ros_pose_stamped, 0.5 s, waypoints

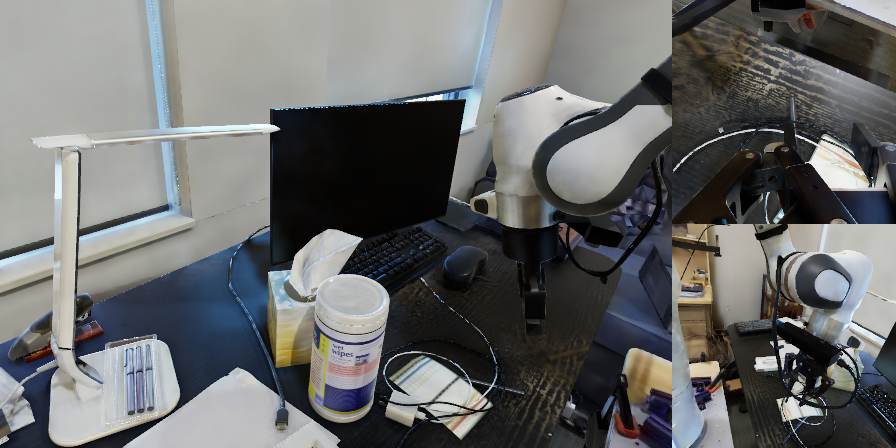R 284 -79 165, -28 -5 -96, -33 94 4, 45. Camera 238 546 575, 51 -73 -46, -79 -60 8
pose: {position: {x: 0.2838, y: -0.0790, z: 0.1647}, orientation: {x: 0.168, y: -0.975, z: 0.003, w: 0.146}}
gripper: {position: 0.0452}

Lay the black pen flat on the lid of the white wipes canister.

pose: {position: {x: 0.2748, y: -0.0915, z: 0.0630}, orientation: {x: 0.191, y: -0.969, z: 0.028, w: 0.155}}
gripper: {position: 0.0413}
